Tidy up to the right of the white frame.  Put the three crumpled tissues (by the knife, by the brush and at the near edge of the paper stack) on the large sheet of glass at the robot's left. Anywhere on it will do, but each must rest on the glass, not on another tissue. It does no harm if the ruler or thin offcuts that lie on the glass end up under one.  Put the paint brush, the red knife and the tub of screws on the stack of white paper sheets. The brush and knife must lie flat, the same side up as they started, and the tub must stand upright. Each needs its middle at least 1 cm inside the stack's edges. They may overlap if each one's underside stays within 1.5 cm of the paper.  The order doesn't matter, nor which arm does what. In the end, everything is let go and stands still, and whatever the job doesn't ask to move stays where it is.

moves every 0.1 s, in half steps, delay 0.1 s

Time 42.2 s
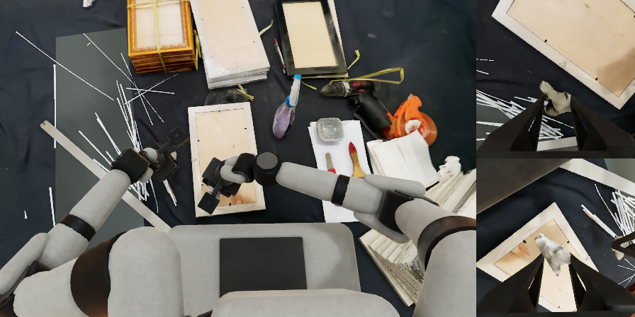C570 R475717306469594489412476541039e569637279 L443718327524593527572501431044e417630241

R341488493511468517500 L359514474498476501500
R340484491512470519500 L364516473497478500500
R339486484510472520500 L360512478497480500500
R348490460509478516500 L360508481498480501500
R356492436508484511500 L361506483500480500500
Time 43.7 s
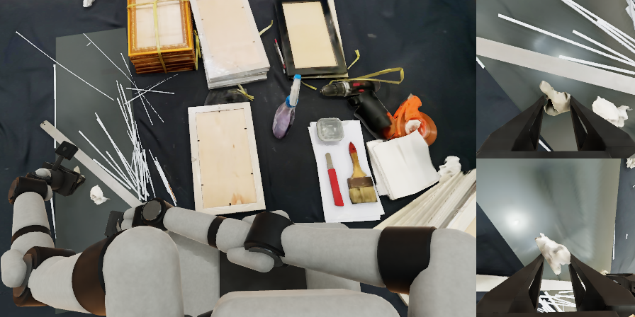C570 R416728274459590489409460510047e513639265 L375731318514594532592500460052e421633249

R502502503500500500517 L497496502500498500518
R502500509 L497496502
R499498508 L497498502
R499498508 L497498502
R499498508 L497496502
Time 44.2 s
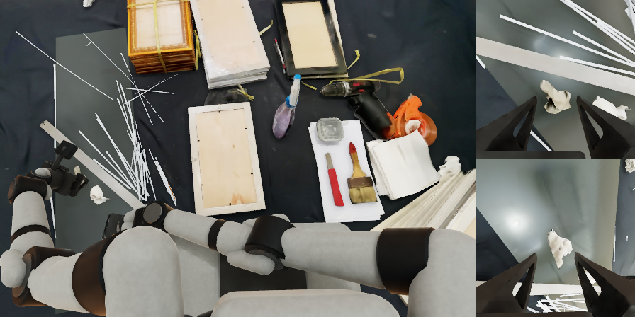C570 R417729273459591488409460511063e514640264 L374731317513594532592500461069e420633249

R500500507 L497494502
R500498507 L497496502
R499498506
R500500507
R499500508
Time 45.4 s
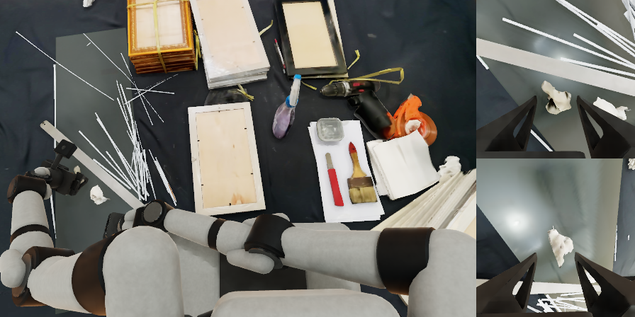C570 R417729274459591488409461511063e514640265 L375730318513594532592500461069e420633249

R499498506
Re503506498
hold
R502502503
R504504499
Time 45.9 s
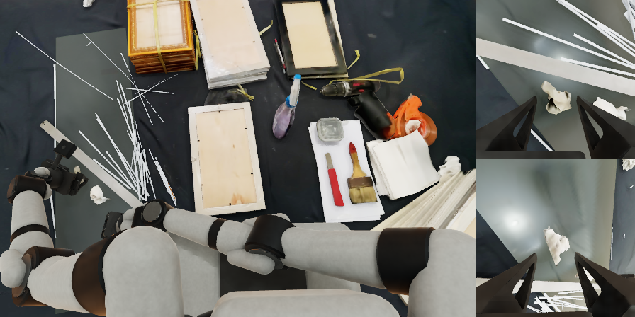C570 R416728274458590489409459510063e514640264 L375730318513594532592500461069e420633249

R503504500
R503504500
hold
hold
hold
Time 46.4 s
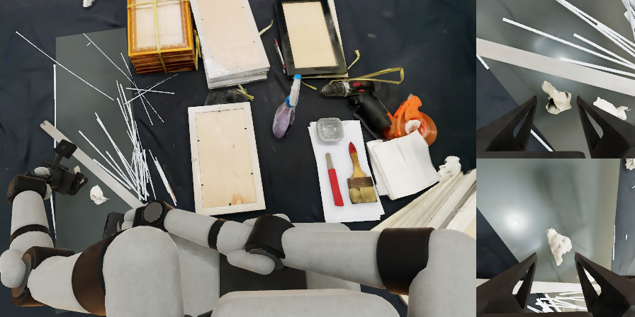C570 R417728274459590489409460510063e516641264 L375730318513594532592500461069e419632247

R500474503 L500478500
R500450503 L500456500
R511440532e552532503 L502440496
R523444550e547524509 L506436491
R523462540 L510452487
R517472532 L506464488
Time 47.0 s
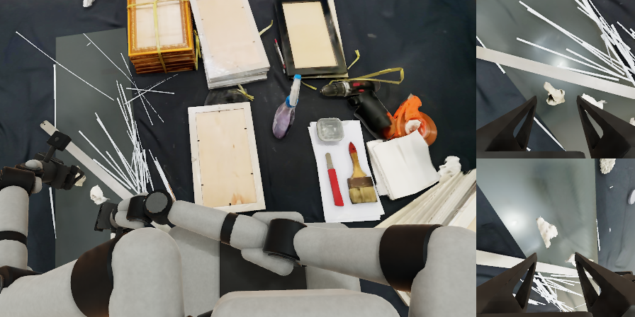C570 R417713280458590489409459510063e523645265 L377716320514593533592500461069e413625240

R512488519 L503484490
R506496508 L502498493
R504502502 L502502496
R504502502 L502504496
L504504499
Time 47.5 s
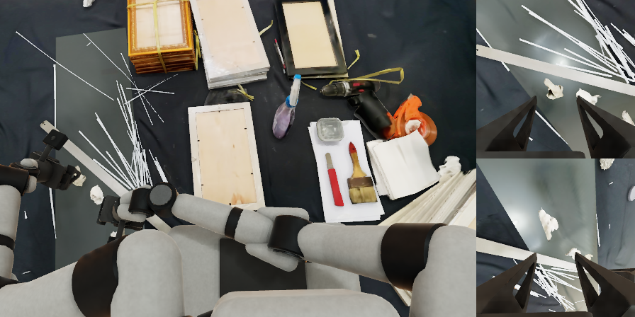C570 R419712282459590489409460510063e524645267 L377714318513594532592500461069e411622238

L503502500
hold
hold
hold
hold
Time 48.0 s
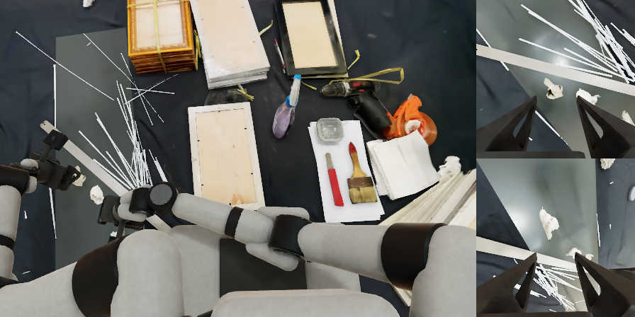C570 R419712282459591489409460510063e525645267 L377714318513594532592500461069e411622237

hold
hold
hold
hold
hold
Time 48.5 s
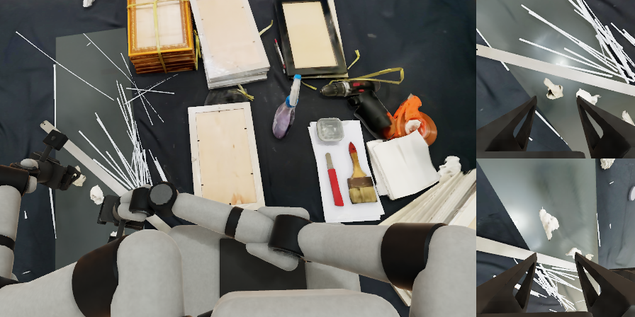C570 R419712282459591489409460510063e525645267 L377714318513594532592500461069e411622237

hold
hold
hold
hold
hold
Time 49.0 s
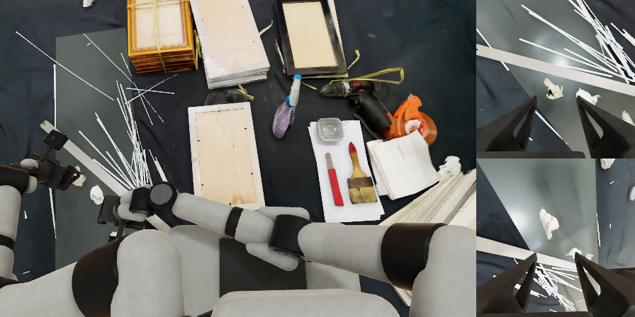C570 R419712282459591489409460510063e525645267 L377714318513594532592500461069e411622237

done
